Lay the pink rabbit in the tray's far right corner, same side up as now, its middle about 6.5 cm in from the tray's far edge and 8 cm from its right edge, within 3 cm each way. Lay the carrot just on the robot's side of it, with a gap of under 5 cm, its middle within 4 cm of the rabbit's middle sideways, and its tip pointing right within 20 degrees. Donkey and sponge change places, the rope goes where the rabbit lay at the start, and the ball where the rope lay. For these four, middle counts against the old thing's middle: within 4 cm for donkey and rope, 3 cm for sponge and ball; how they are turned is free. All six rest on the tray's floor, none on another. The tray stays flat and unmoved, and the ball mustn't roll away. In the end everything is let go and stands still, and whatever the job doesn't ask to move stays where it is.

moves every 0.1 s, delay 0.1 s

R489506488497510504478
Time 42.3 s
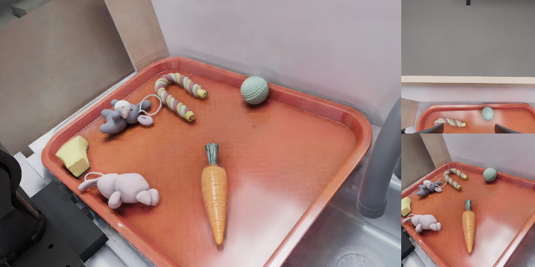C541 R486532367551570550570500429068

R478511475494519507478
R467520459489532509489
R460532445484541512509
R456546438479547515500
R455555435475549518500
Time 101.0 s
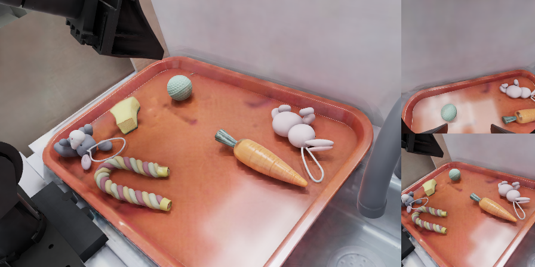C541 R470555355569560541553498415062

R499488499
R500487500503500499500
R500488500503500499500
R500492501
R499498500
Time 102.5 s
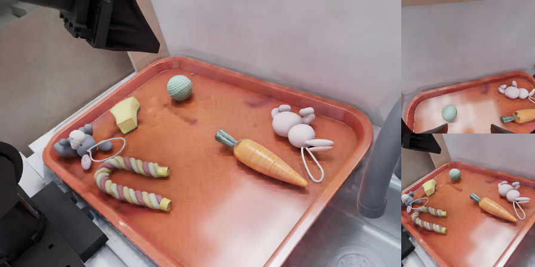C541 R470552354569558542553499415062

hold
hold
hold
hold
hold
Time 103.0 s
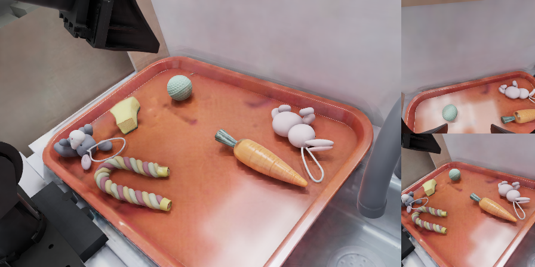C541 R470552355569558543553499415062

done
